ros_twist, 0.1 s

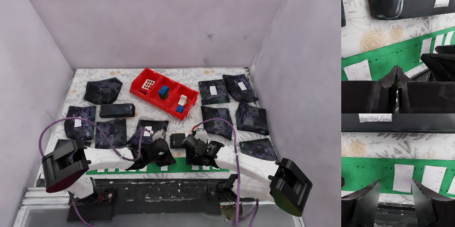R 146 -151 36, 40 8 -91, 0 -100 -9, 48. L 146 -55 38, 35 -57 -74, -1 -79 61, 0. Camera -126 -34 912, 52 -1 -85, -2 -100 0

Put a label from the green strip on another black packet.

right_twist: {linear: {x: -0.011, y: -0.009, z: -0.029}, angular: {x: -0.09, y: 0.16, z: 0.01}}
right_gripper: {position: 0.048}
left_twist: {linear: {x: 0.000, y: 0.011, z: -0.037}, angular: {x: 0.09, y: 0.01, z: 0.03}}
left_gripper: {position: 0.000}
